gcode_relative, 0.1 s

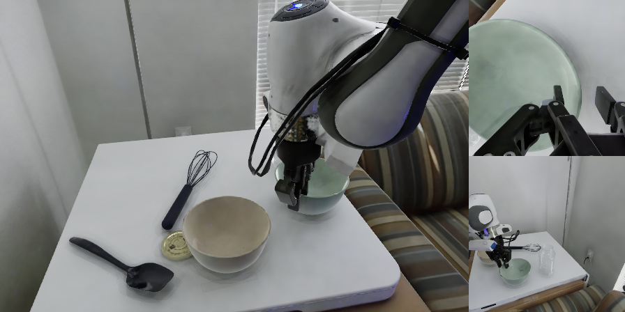R 593 57 67, 5 -21 -98, -25 94 -21, 40. Camera 321 471 447, 63 -58 -51, -69 -73 -2

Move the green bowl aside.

G91 G1 X0.0 Y0.0 Z0.0 A0.0 B0.0 C0.0 S39.9
